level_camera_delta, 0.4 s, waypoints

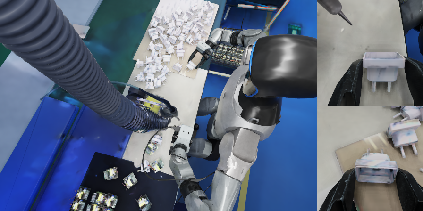R 171 742 464, -63 53 -57, -66 1 75, 43. L 110 729 129, 25 62 74, 95 -1 -31, 43. Camera 758, 0 95 32, 100 0 0

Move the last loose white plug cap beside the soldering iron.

R500500500499500501514 L500500500500500500514
